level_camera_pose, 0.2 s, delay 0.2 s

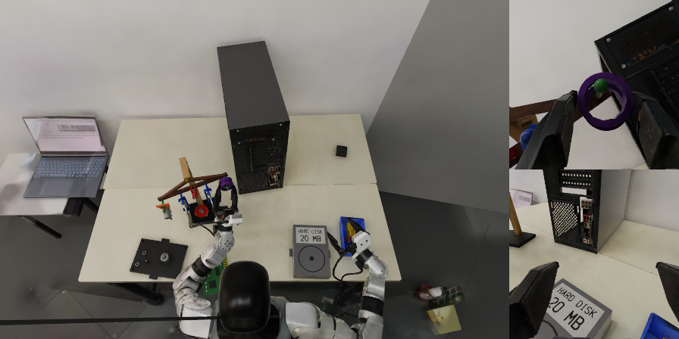R 256 962 365, -53 8 85, 85 -4 53, 81. L -110 840 454, 7 -61 79, 86 44 27, 43. Camera 1147, -2 85 53, 100 3 0
R564740341447508585585496553081 L473710363507439579586544527043

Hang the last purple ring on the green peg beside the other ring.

L472711364506439579586544527000
